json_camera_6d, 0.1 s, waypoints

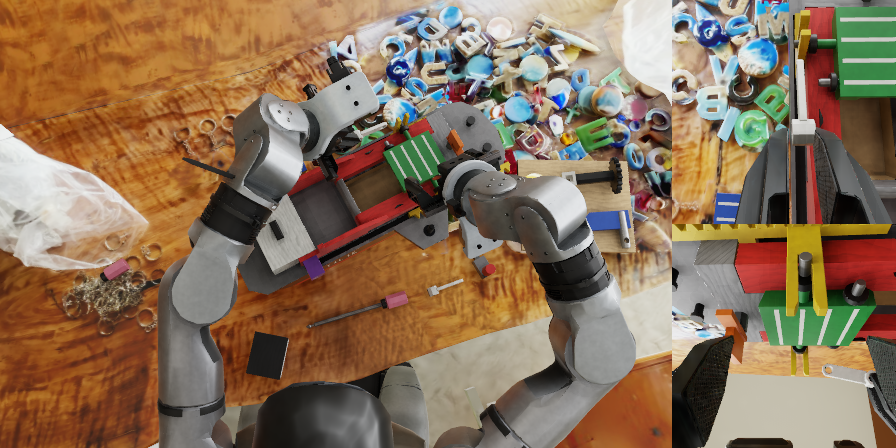R 130 -68 747, -22 -30 93, -91 41 -8, 74. L 24 -113 754, 54 -8 84, 44 87 -20, 11. Camera 846, 0 -23 -97
{"right": {"position": [0.130, -0.068, 0.747], "rotation": [0.354, 0.863, 0.359, -0.909, 0.408, -0.083], "gripper": 0.074}, "left": {"position": [0.024, -0.113, 0.754], "rotation": [0.716, -0.479, -0.508, 0.442, 0.874, -0.201], "gripper": 0.011}}

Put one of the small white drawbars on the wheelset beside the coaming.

{"right": {"position": [0.121, -0.068, 0.742], "rotation": [0.364, 0.853, 0.374, -0.899, 0.427, -0.099], "gripper": 0.074}, "left": {"position": [0.025, -0.110, 0.759], "rotation": [0.714, -0.486, -0.504, 0.457, 0.869, -0.190], "gripper": 0.000}}
